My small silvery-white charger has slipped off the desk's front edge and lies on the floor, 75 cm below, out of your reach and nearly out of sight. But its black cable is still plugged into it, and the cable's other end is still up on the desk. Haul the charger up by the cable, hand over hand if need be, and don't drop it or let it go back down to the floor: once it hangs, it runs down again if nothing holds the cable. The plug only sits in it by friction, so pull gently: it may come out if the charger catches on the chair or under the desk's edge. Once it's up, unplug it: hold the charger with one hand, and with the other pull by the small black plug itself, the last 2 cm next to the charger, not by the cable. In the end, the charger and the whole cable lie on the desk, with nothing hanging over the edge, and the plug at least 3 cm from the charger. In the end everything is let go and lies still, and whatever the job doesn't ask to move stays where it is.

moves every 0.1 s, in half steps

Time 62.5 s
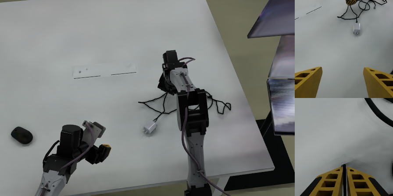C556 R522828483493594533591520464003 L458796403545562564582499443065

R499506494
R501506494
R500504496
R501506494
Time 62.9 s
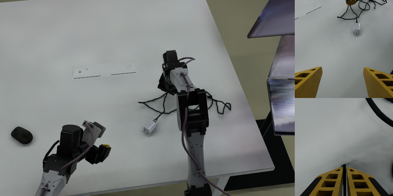C556 R522828483493594532591519465003 L458796403545562564582499443065

R500504496
R500504496
hold
hold
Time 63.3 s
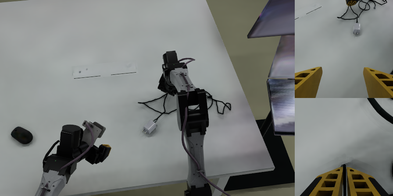C556 R522829482493595532592519464003 L458796403545562564582499443065

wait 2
R500500500500500500532 L506504505
R500498500500500500532 L509506507
R500498500500502500519 L523516518500502498500
R498496502 L534524525
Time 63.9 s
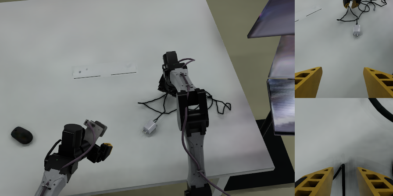C556 R522829482493595531592519464034 L460796405546561564581499442065

R500482500 L547538532500504498500
R500466498 L553546537498504500500
R500466498 L536534525
R494436495502504502500 L530532523498500500500
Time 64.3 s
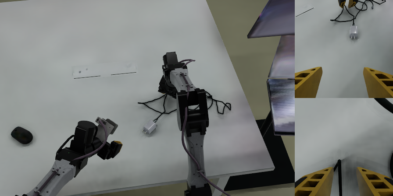C556 R522830479494596527592516464034 L468803410549562562579499439065

R493406487500506504500 L536528527
R489390493504506504500 L538532527500502498500
R479396486501514508500 L544542528
R469410465491520511500 L549542534498504500500
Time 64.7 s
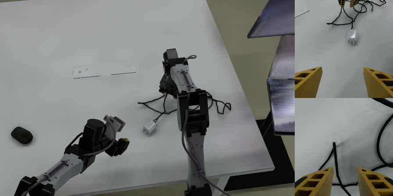C556 R523823472495599516590512458034 L475808416550560562578499438065

R468430473493518509500 L538532525
R460448470491518511500 L541526532500502498500
R459458460485522513500 L554514545508504495500
R465464469489518511500 L545510538506502497500
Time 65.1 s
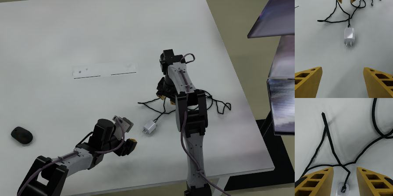C556 R520821463493600503586507449034 L482817419552562559576498435065

R462468471489520511500 L547508540504502496500
R463472465487520511500 L550496549508502495500
R463474465485518511500 L552496549508504495500
R465478467487516509500 L543498538506502497500
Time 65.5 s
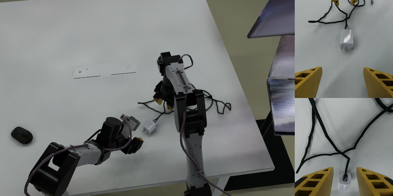C556 R516821457489599492581504441034 L488822423553562558575497434065

R469480469487516509500 L537492533508502495500
R472484473489514507500 L533488533508502495500
R474486474490512505500 L527486530506502495500
R478488476490510505500 L526484526506502497500
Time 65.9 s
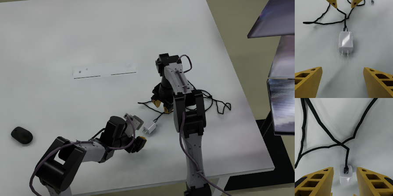C556 R514820453486598487577502436034 L490824426553562557575497433065

R480490476492508503500 L526482524508502495500
R482492478492506503500 L526482524508502495500
R482494476492506503500 L524484524506500497500
R482492476490506503500 L524484524506500497500
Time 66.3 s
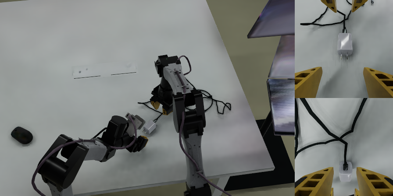C556 R512821451484597483575500434034 L492824427554562557574497433065

R484492479492506503500 L524482522508500495500
R485490487496504502500 L518482520506500495500
R489492491 L517482518506500497500
R489492491 L515480517506500497500
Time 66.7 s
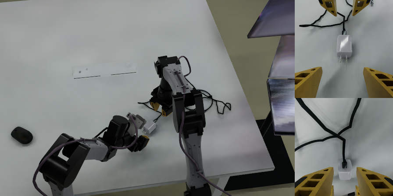C556 R512821449483597481574499433034 L493825427554561558574498433065

R491492491 L515480517506500497500
R491490493 L515480517506500497500
R490490495 L513484513
R494490497 L507490509
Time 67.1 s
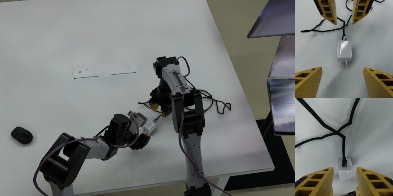C556 R511821448483596480574498433034 L495823429555559559574498433065

R498490500 L504496504
R500490500
R500490502
R500492502
R500492502
R500492502
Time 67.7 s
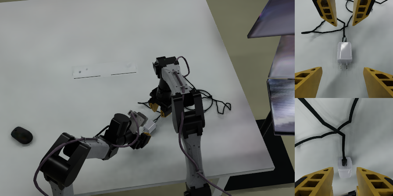C556 R510820448483596480574499432034 L495822429555559559574498433065

R500494502
hold
hold
hold
